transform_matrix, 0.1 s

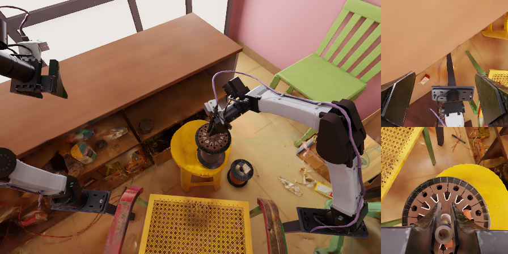R 286 -26 251, -37 78 -51, 91 42 -1, 14. L 274 508 464, 46 -1 -89, 2 -100 2, 87. Camera -92 -2 883, 53 8 -84, 8 -100 -4
right matrix: -0.204 0.906 -0.370 0.286 0.466 0.423 0.777 -0.026 0.861 -0.014 -0.508 0.251; gripper: 0.014
left matrix: 0.890 0.016 0.455 0.274 0.023 -1.000 -0.011 0.508 0.455 0.021 -0.890 0.464; gripper: 0.087

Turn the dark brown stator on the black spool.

right matrix: -0.223 0.906 -0.359 0.286 0.446 0.422 0.789 -0.027 0.867 0.016 -0.498 0.273; gripper: 0.000
